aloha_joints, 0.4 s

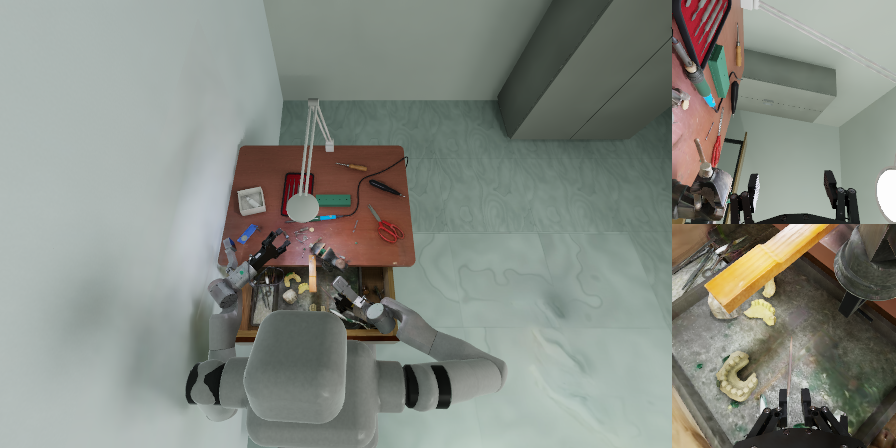R joints 8 50 -60 -121 43 35 -14, 281 -50 -65, 41 53 -74, 77 -64 -3, 15. L joints 14 11 -13 -115 -137 42 29, 430 142 165, 73 -68 4, 14 20 97, 69. Camera 25 -49 1140, 43 1 -90, 1 -100 -1
[0.248, 0.198, -0.219, -2.010, -2.387, 0.730, 0.510, 0.98, 0.139, 0.873, -1.051, -2.106, 0.746, 0.610, -0.242, 0.21]

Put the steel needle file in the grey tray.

[0.248, 0.198, -0.219, -2.010, -2.387, 0.730, 0.510, 1.00, 0.113, 1.101, -0.853, -2.332, 0.919, 0.665, -0.174, 0.22]
